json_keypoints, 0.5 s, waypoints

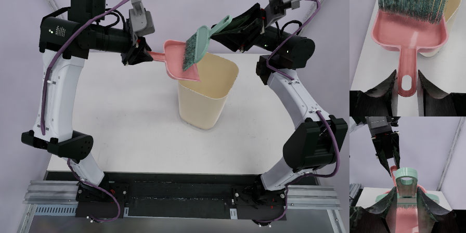R 340 -89 492, 5 94 34, 99 -10 13, 24. L 326 98 424, 34 -82 -46, -93 -22 -29, 27. Camera -122 13 835, 50 2 -87, 2 -100 -1
{"right": {"points": [334.5, -201.3, 450.9, 318.6, -86.6, 489.3, 361.7, -90.8, 494.9]}, "left": {"points": [285.3, 196.7, 478.3, 304.0, 92.7, 416.8, 347.4, 103.0, 430.3]}}

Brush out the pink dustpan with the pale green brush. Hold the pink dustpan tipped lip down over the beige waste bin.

{"right": {"points": [321.5, -202.9, 457.2, 312.4, -88.7, 494.4, 331.8, -90.4, 498.9]}, "left": {"points": [285.0, 196.5, 479.2, 315.7, 95.8, 420.8, 334.4, 100.3, 426.4]}}
